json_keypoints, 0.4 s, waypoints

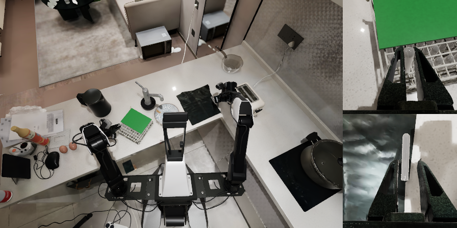R 535 -322 68, 54 21 -82, 36 -93 0, 20. L 306 344 116, 66 -62 -42, -68 -73 0, 10. Camera -96 26 1042, 46 -1 -89, -2 -100 0
{"right": {"points": [470.7, -347.2, 166.2, 527.8, -303.2, 68.2, 542.3, -340.2, 68.1]}, "left": {"points": [227.0, 418.6, 167.2, 296.0, 333.3, 116.3, 316.8, 355.5, 116.3]}}

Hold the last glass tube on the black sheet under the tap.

{"right": {"points": [464.9, -348.3, 152.1, 521.5, -303.1, 54.1, 536.9, -342.6, 53.9]}, "left": {"points": [226.6, 418.4, 162.1, 298.4, 336.2, 111.3, 312.2, 350.7, 111.2]}}
